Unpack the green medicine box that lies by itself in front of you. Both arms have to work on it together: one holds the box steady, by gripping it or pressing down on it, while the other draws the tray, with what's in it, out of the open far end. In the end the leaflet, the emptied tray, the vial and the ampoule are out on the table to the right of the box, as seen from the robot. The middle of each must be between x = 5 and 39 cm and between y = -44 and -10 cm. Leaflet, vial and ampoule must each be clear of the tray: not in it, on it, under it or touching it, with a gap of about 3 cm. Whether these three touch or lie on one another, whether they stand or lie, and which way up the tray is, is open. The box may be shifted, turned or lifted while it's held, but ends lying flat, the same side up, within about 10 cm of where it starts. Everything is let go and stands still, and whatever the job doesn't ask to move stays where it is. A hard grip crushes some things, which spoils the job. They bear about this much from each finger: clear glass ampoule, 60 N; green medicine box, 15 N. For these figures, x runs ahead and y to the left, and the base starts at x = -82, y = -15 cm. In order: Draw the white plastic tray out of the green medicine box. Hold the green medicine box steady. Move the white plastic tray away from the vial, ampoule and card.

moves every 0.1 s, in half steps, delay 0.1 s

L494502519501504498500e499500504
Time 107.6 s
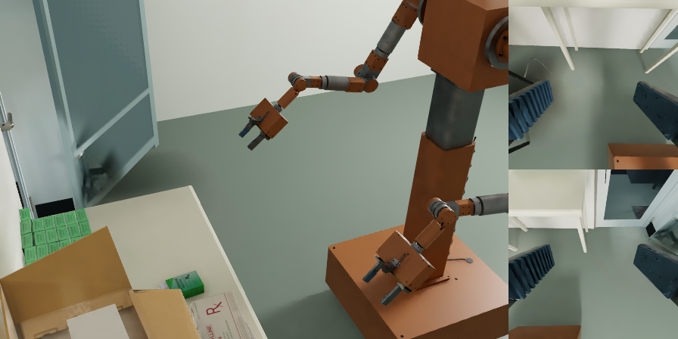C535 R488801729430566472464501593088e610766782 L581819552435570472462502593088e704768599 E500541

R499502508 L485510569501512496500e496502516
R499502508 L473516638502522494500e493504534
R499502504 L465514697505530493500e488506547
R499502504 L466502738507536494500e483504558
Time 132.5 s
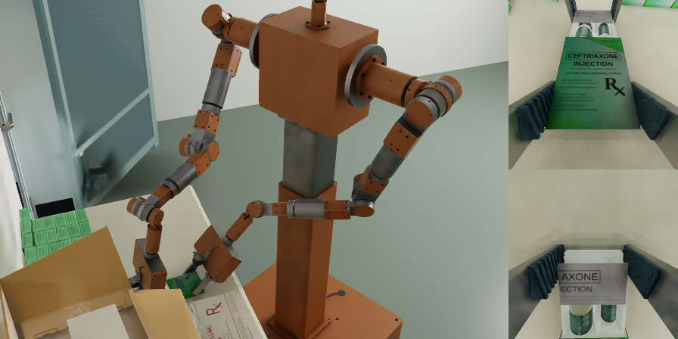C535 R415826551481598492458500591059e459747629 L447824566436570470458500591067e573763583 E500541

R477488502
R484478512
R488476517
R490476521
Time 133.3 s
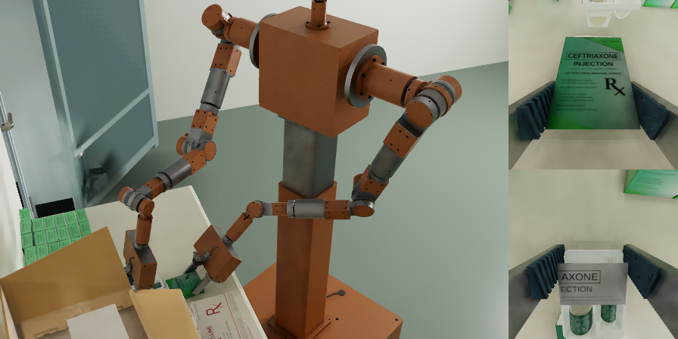C535 R409820553480598491458500591059e457747631 L447824566436570470458500591067e573763583 E500541

hold
hold
R501492510500494500500 L500500500500500500515
R501486518500490500500 L500500500500500500516
R499486523500488500500 L500500500500500500508
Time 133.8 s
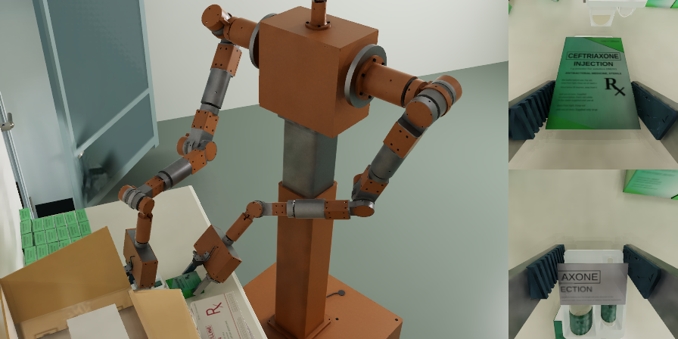C535 R409819554481598490456500590060e458748632 L447824565436570470458500591078e573763583 E500541

R501486524500488500500
R501488521500490500500
R501490521500490500500 L501492501
R499488525500488500500 L503484503
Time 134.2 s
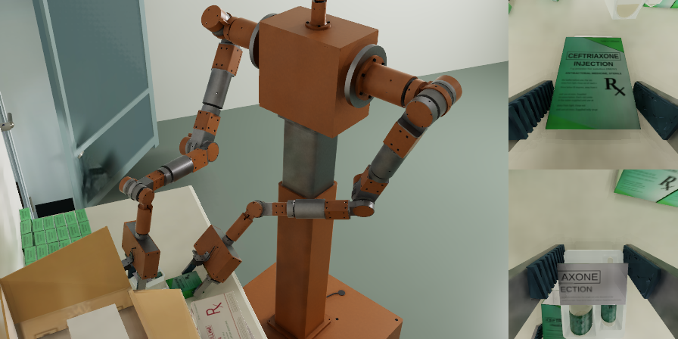C535 R409816559482598489448500585060e459752637 L447824565436570470458500591082e573763583 E500541

R501490527500488500500 L503482503
R499490525500488500500 L503482503
R500492520500490500500 L501486501
R499498523500490500500 L501484501
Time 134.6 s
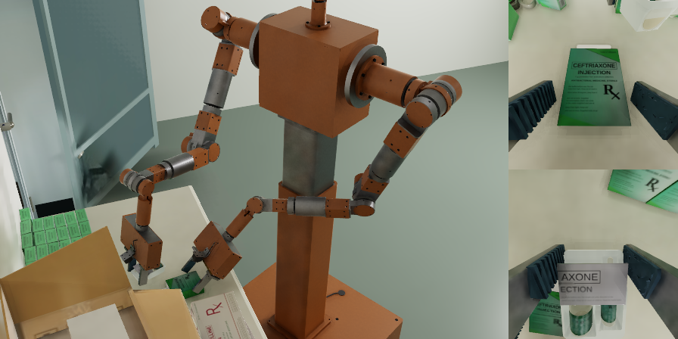C535 R409814564483598487441500580060e459755641 L447820565436570469458501591082e573763584 E500541

R501502527500488500500 L503482503
R501504530501486501500 L504480504
R499504528501486501500 L504480504
R499506528500488500500 L510482502500502500500
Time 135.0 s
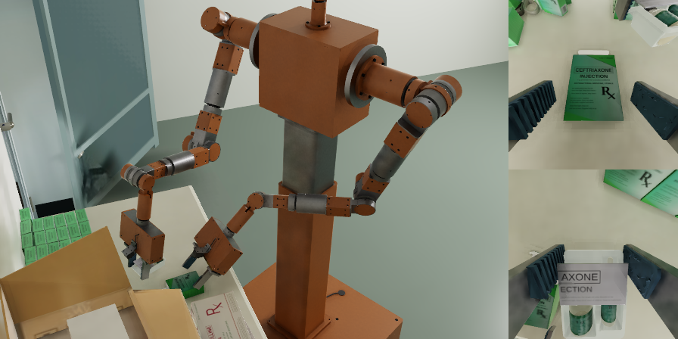C535 R410814569484598486433500574060e459758646 L448816566436570469458501591082e575763585 E500541

R499506528500488500500 L516484499500504500500
R501506530500488500500 L517484498500506500500
R501506530500488500500 L517486498500506500500
R501508530500488500500 L518488496500506500500
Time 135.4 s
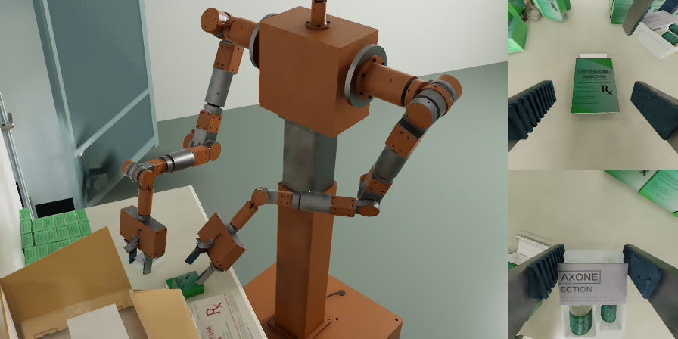C535 R410815575485598484426500568060e459760652 L451812566434570472461500592082e578764585 E500541

R501508530500488500500 L523490495500506500500
R501506530500488500500 L523490495500506500500e527504508
R499506528500488500500 L523490495500506500500e525502512
R499506528501488501500 L523490495501506499500
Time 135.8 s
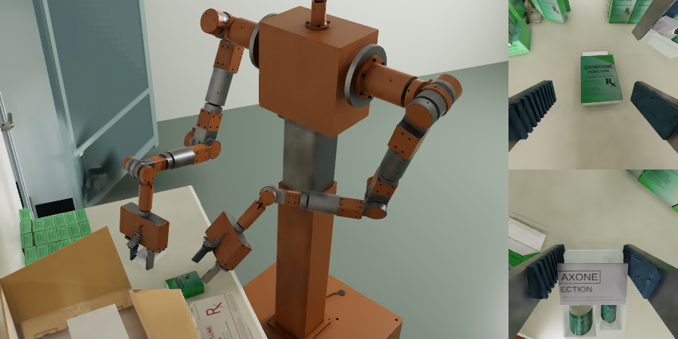C535 R410816581487598482420500560060e459763659 L455810565434570475465501594082e583766584 E500541

R501508530501488501500 L521488496500508500500
R501506527500486500500 L523490495500508500500
R499506528500488500500 L523492495500506500500e524502508
R499506528500488500500 L523490495500506500500e522500515
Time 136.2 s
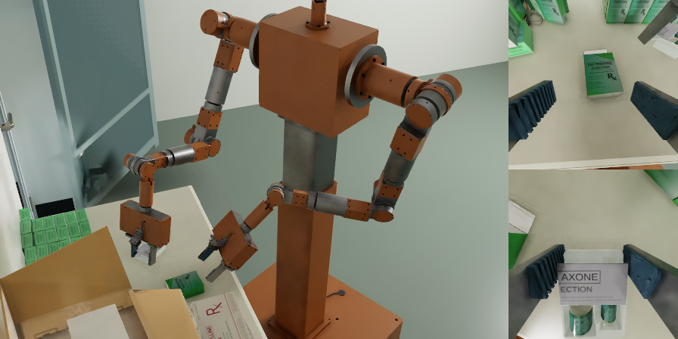C535 R410818586488598481415500552060e458765665 L460807564432570479470501596082e588767582 E500541

R501508530500488500500 L524490496500506500500
R499508531500488500500 L520488495500506500500
R501506530500488500500 L523490495500506500500
R499506528501488501500 L523488495500506500500
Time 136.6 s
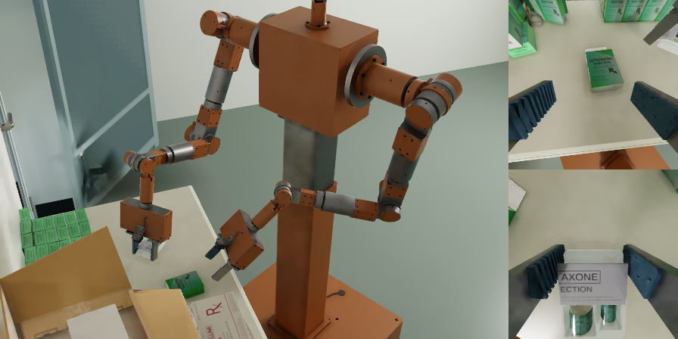C535 R411819592490598480410500544060e458766671 L464805563431570482475500597082e592768583 E500541

R501506530501488501500 L523490495500506500500e521500505
R501506530501486499500 L523490495500508500500e521500508
R501508530501486499500 L523490495500506500500
R499506528500488500500 L521488493500506500500
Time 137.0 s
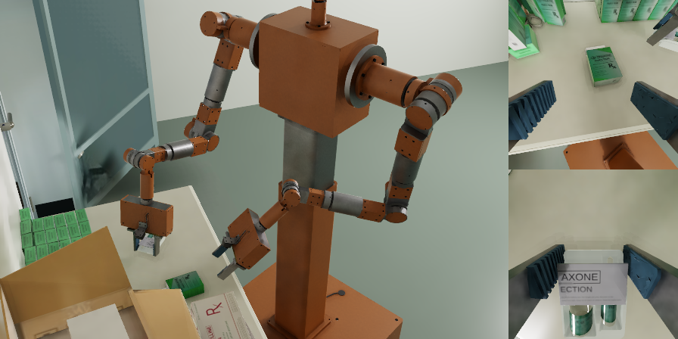C535 R411820598493598480406500535060e457767677 L469803562430570485480500598082e597768582 E500541

R501506530500488500500 L523490495500506500500
R501506530500488500500 L523490495500506500500
R499508528501488501500 L521490496500508500500e518500499
R499508528501488501500 L513494496e510498510
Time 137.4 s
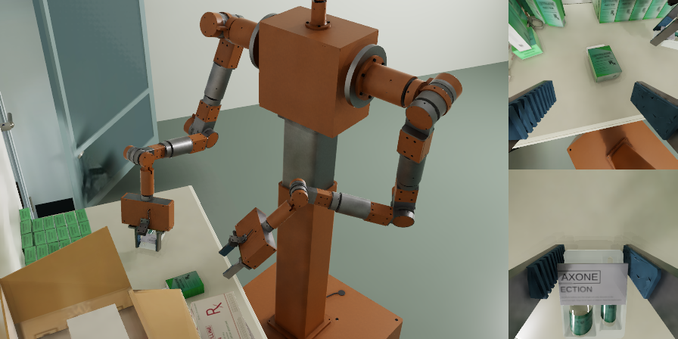C535 R411821604495598480403500525060e456767684 L474800561430570489485500599082e601769578 E500541

R501506527500490500500 L504498499
R499504525500490500500
R499504523500490500500
R500504520500492500500
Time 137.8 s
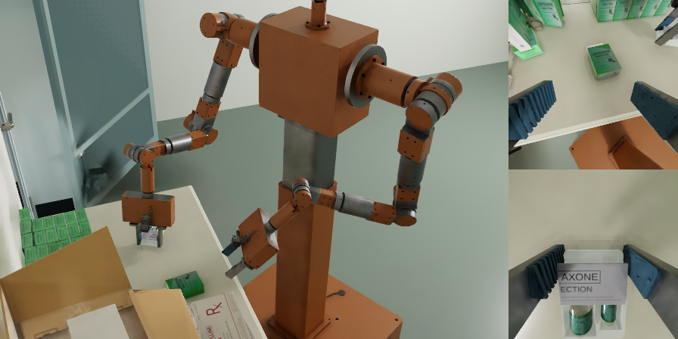C535 R412823609496598479401500517060e455767689 L475800561430570490486501599082e602769580 E500541

R501504513 Le498498516
R500504511500496500500 Le498496518
R500504511500494500500
R500504514501494501500
